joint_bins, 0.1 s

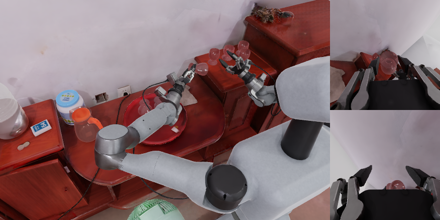R joints -160 -25 90 97 166 20 -62, 607 -220 343, 77 47 43, 50 -4 -86, 93. L joints 154 46 -96 -98 -143 -23 27, 613 -43 318, 60 -79 12, -54 -29 79, 51. Camera -151 453 1053, 59 -27 -76, -42 -91 0

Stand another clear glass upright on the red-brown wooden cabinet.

127 127 129 129 128 129 128 239 139 139 117 137 117 126 140 87
